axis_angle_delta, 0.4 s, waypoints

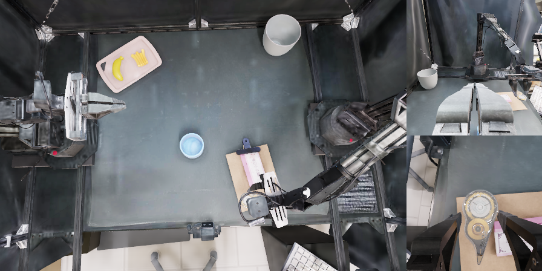R -228 -144 78, -7 51 -86, 99 17 2, 46. L 12 192 341, 4 -100 -2, -100 -4 3, 0. Camera -175 12 897, 19 -1 -98, -4 -100 0

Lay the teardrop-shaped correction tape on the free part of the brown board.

right position: -0.1 -1.9 -2.1; rotation: -0.53 -0.68 0.50 3.6; gripper: 4.0
left position: 0.0 0.0 0.0; rotation: 0.64 0.41 0.65 0.1
